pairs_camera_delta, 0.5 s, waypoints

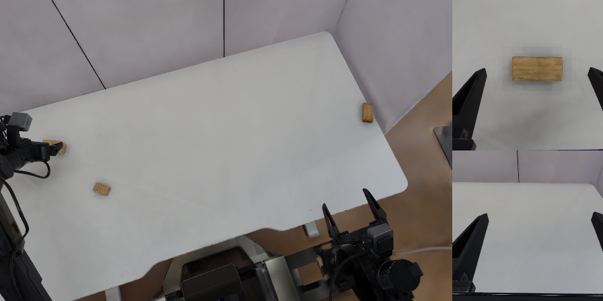R 265 113 802, -33 -88 34, 94 -32 11, 97. L -512 -21 1014, 5 -30 95, 99 10 -3, 97. Camera 1011, 0 -36 -93

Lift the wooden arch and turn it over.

L: position x=+3 y=+13 z=+51 rotation rx=-1.3 ry=+1.0 rz=+0.5 grip=-7
